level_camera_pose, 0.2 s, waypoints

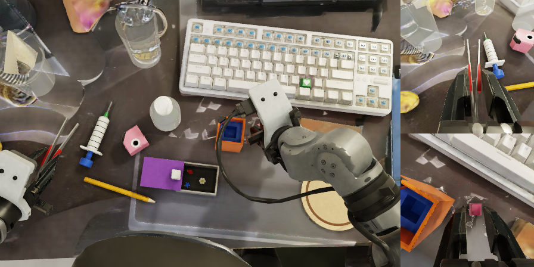R 104 707 176, -20 88 43, 91 1 42, 22. L -236 671 120, 33 53 78, 90 8 -44, 16. Camera 729, 0 97 23, 100 0 0
R526677294480588543591501542022 L441668280533553578590508456016

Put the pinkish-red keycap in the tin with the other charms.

R527678294481588543592501540022 L455660285557556560559524423015
